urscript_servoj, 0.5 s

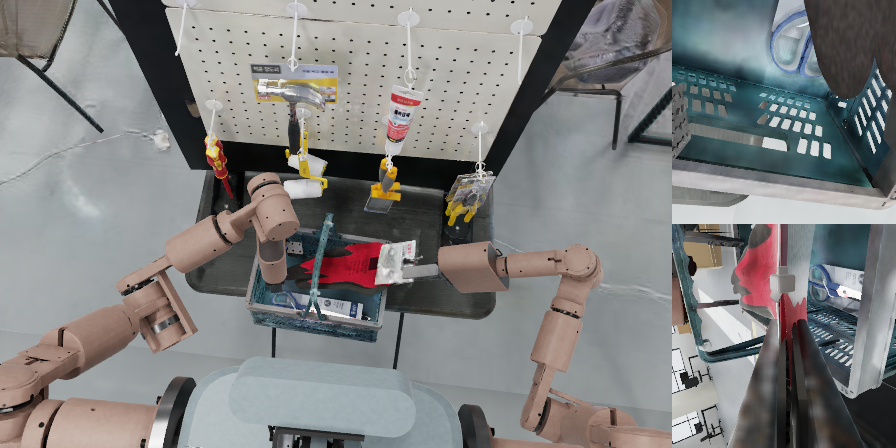R joints -81 86 107 -93 64 111 7, 386 -139 243, 1 87 -50, -7 -50 -86, 1. L joints -122 -101 145 -82 -28 111 16, 394 144 168, -12 1 -99, -97 -20 12, 82. Camera -27 -12 1422, 40 3 -92, 9 -100 1
servoj([-1.4157, 1.4975, 1.8700, -1.6306, 1.1135, 1.9304, 0.1243]) # right
rq_move(253) # right
servoj([-2.1293, -1.7570, 2.5366, -1.4270, -0.4858, 1.9457, 0.2776]) # left
rq_move(0) # left

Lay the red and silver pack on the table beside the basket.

servoj([-1.4972, 1.2853, 2.1108, -1.5370, 1.3228, 2.0087, -0.0434]) # right
rq_move(255) # right
servoj([-2.1284, -1.7430, 2.5657, -1.4046, -0.4983, 1.9016, 0.2907]) # left
rq_move(26) # left
